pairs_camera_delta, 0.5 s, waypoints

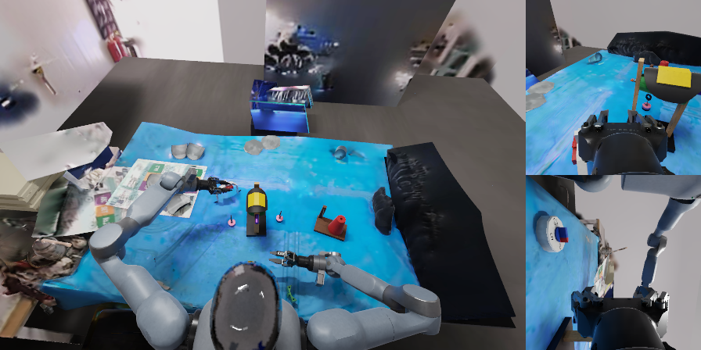R 33 368 1075, -99 -14 7, 3 -61 -79, 88. L -173 62 1235, 80 10 59, 33 75 -57, 40. Camera 1242, 3 -62 -79

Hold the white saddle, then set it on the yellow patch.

R: position x=+0 y=+0 z=+0 rotation rx=+0.0 ry=+0.0 rz=+0.0 grip=+1 | L: position x=-68 y=-16 z=+81 rotation rx=+2.1 ry=-4.1 rz=-11.6 grip=-1
